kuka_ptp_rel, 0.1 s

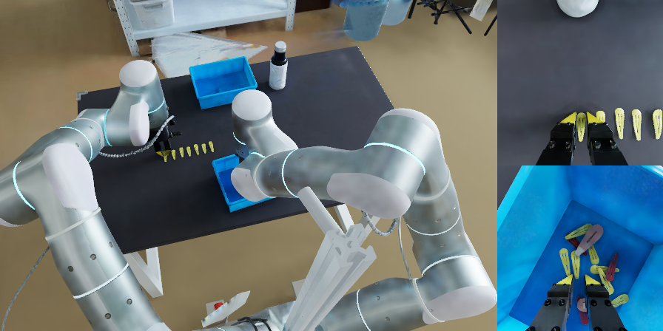R joints 74 -72 -40 113 14 50 89, 492 -14 20, 0 0 -100, -83 -56 1, 15. L joints -15 -54 29 80 27 38 -12, 679 248 13, 0 0 -100, -4 -100 0, 12. Camera -108 146 1091, 52 -13 -85, -25 -97 0

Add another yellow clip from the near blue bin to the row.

R: PTP_REL {A1 -0.20, A2 0.20, A3 -0.26, A4 0.10, A5 -0.17, A6 -0.02, A7 -0.33}
R: GRIP(13.5)
L: GRIP(6.6)
